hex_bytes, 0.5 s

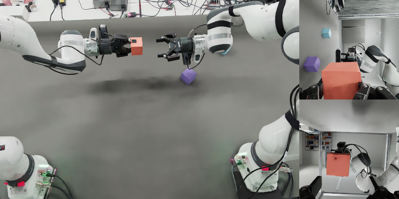R 31 778 668, -100 6 -7, 8 5 -100, 85. L -77 787 690, 99 7 10, 7 -100 2, 55. Camera 1033, 0 89 45, 100 0 0

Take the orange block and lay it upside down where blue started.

8D586F74377BAD671000287F6E64909FE7FC806D44
